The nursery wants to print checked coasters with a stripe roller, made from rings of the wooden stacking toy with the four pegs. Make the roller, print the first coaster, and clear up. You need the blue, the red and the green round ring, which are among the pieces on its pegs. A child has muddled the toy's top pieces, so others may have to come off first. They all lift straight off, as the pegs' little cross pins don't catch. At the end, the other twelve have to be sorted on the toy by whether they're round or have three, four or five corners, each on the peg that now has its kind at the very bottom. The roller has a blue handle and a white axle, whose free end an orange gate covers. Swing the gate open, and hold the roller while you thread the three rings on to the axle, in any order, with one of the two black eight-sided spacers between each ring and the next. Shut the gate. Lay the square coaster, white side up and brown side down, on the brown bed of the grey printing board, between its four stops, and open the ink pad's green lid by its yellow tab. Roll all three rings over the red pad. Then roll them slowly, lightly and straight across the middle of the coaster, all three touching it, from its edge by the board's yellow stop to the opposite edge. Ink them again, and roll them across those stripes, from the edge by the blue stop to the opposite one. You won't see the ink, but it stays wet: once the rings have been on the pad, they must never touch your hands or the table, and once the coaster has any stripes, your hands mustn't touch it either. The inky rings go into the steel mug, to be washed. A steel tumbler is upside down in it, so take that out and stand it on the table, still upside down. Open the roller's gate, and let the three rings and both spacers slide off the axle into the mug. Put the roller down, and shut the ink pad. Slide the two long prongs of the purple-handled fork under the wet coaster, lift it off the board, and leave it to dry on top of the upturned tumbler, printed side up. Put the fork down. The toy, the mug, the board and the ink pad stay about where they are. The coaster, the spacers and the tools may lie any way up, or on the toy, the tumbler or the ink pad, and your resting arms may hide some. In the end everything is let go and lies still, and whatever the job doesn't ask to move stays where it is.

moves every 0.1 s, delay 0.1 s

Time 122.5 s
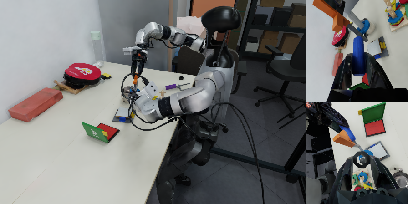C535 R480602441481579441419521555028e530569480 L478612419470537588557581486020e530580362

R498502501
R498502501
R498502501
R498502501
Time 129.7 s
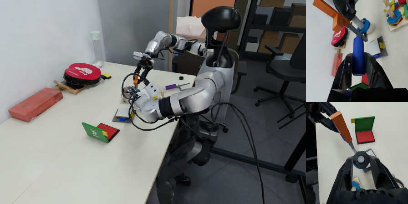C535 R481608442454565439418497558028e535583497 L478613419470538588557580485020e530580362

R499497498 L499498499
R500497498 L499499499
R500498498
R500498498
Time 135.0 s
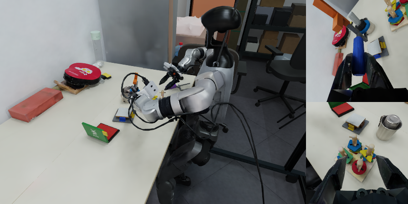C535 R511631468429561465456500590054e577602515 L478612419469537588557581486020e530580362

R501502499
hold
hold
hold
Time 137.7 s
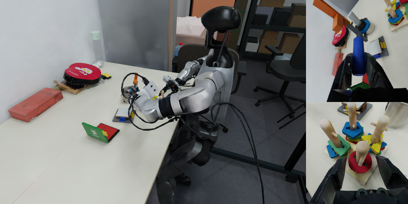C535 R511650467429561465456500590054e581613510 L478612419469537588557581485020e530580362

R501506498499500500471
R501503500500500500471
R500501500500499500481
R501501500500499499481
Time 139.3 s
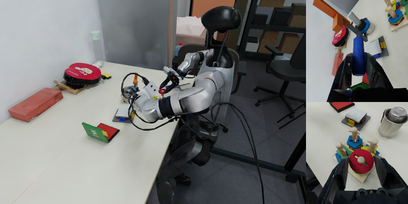C535 R511635467429561465456500590044e578605514 L478612419469537588557581485020e530580362

R501479499
R501487499
R500494499
R500498500
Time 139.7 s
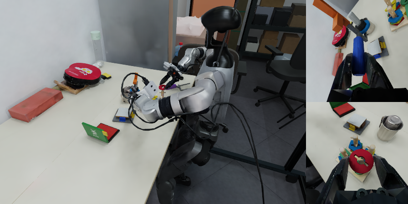C535 R511631467429561464456501590044e577602515 L478612419469537588557581485020e530580362

R499498500
R499498500
R499498500
hold
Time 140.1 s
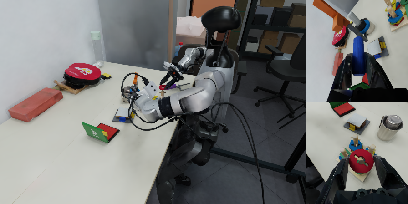C535 R511630467430561464456501590044e576602515 L478612419469537588557581485020e530580362

hold
hold
hold
R484483500503499504490
R468466500505498507490
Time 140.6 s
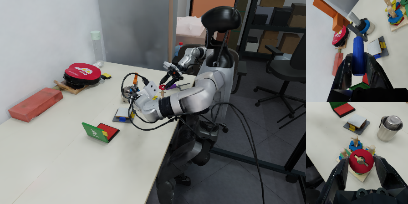C535 R509628467428560465455499589044e572601515 L478612419469537588557581485020e530580362

R460459495506498507490
R462464492505499505490
R462466485505500504490
R461467483505500505490
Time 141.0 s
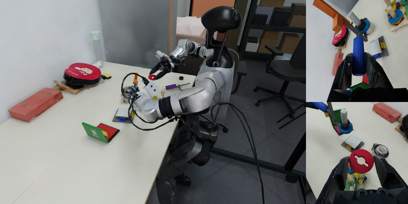C535 R496612462423553465452487587044e558596513 L478612419469537588557581485020e530580362

R462468477506500506490
R462470474507500507490
R472479473508500508490
R480489477507501509490
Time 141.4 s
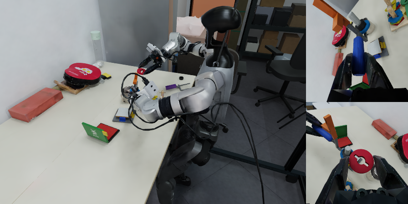C535 R484600451420548464449477583044e542589505 L478612419469537588557581485020e530580362

R487494482506502509490
R489493484505501508490
R492493491503501506490
R495499496502501505490e494509492
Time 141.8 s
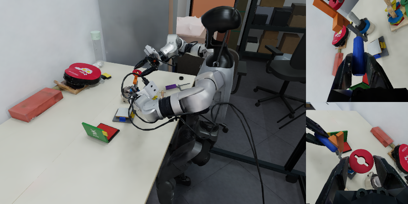C535 R481598442417544467450466580044e535588498 L478612419469537588557581485020e530580362

R498503497501501504490e496514494
R500503497501501504490
R500500499502501505490
R501501498501501504490
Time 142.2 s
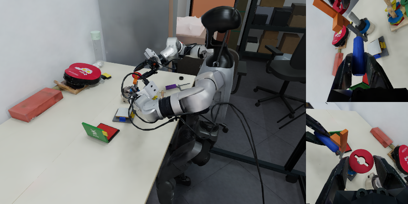C535 R481601441415542468452464580044e534591496 L478612419469537588557581485020e530580362

R501503497501500504490
R501503496501500503490
R500501497501500503490
R499499498
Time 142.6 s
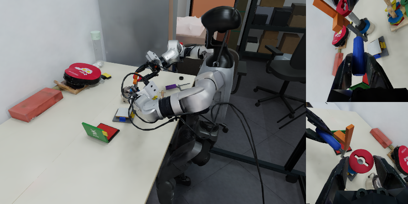C535 R482603440415541468452462579044e534593496 L478612419469537588557581485020e530580362

R498498500
R498497500
R498497500
R498497500
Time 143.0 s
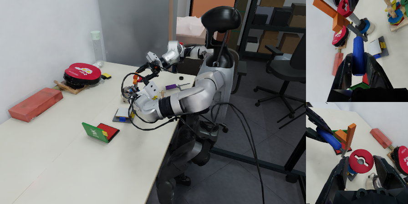C535 R482603440414541468452462579044e534593495 L478612419469537588557581485020e530580362

R498498500
hold
hold
hold
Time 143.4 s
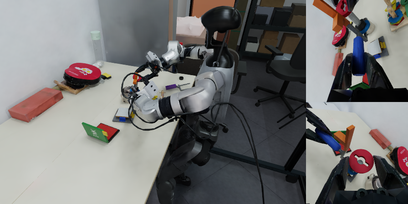C535 R482602440414540468453461579044e534593495 L478612419469537588557581485020e530580362

hold
R499502500501500502490
R499505500502500503490
R499506499502500503490
R499505499
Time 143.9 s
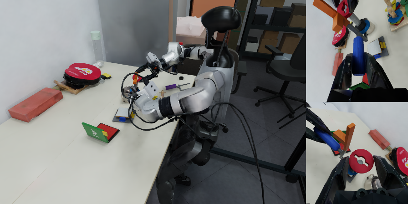C535 R481604440413538469454459579044e534594495 L478612419469537588557581485020e530580362

R499505500
R499503502
R499502502
R498501503
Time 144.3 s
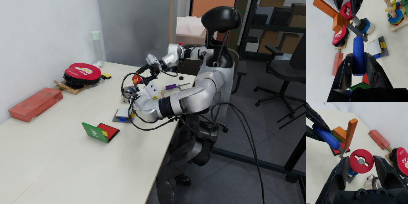C535 R481605440413538469454458579044e535595495 L478612419469537588557581485020e530580362

R498501504
R498502504493499496490
R498503504487497491490
R497502503483497488490
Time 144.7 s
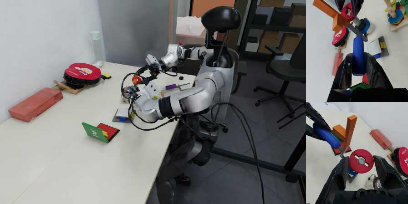C535 R481606440415539466451463579044e536596496 L478612419469537588557581485020e530580362

R497501502482496488490
R498502500482496488490
R499501501483496489490
R499502500489498493490
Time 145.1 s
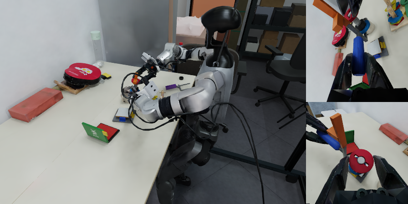C535 R479607441422543454444487582044e538598499 L478612419469537588557581485020e530580362

R500503499494499496490
hold
hold
hold
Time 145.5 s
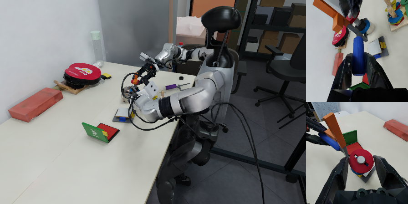C535 R479608441425543450443495582044e539600500 L478612419469537588557581485020e530580362

hold
R499509499
R496518498
R496515499500500501514
R498507500501500501509
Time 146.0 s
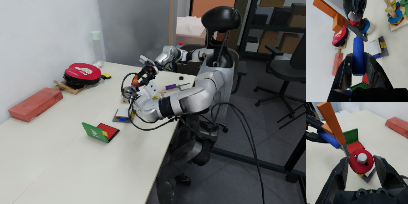C535 R479612441425543449443498582045e540602499 L478612419469537588557581485020e530580362

R499501500501500501505
hold
hold
hold
